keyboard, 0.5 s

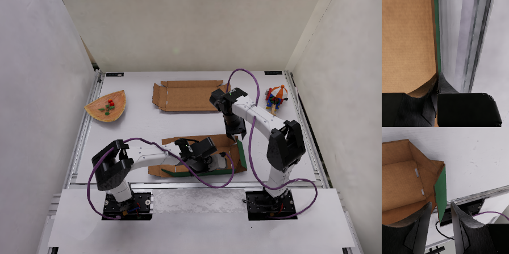R 197 826 436, 32 94 9, 95 -32 1, 31. L 24 905 303, 39 92 0, 6 -2 -100, 2. Camera 937, -1 86 51, 100 1 0

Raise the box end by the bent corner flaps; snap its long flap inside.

R> d1 r4 w63 k4 e9 j12 z35 L> x2
